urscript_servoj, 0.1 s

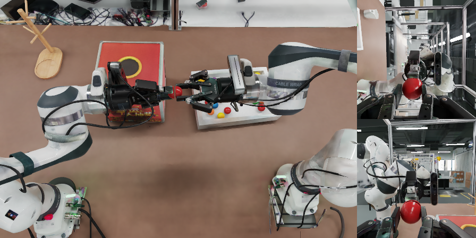R joints 58 -30 -4 -151 126 135 -138, 241 -20 473, 2 100 -1, 100 -2 0, 35. L joints -35 -28 -17 -151 -129 127 44, 240 14 473, 3 -100 -1, 0 -1 100, 34. Camera -73 23 1027, 38 -5 -92, -9 -100 2
servoj([1.0042, -0.5152, -0.0742, -2.6313, 2.2019, 2.3618, -2.4158]) # right
rq_move(149) # right
servoj([-0.6160, -0.4969, -0.2931, -2.6273, -2.2437, 2.2131, 0.7598]) # left
rq_move(154) # left

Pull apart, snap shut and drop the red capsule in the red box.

servoj([1.0052, -0.5651, -0.0665, -2.6535, 2.2147, 2.4275, -2.4112]) # right
rq_move(255) # right
servoj([-0.6239, -0.5621, -0.2963, -2.6560, -2.2528, 2.2861, 0.7304]) # left
rq_move(255) # left
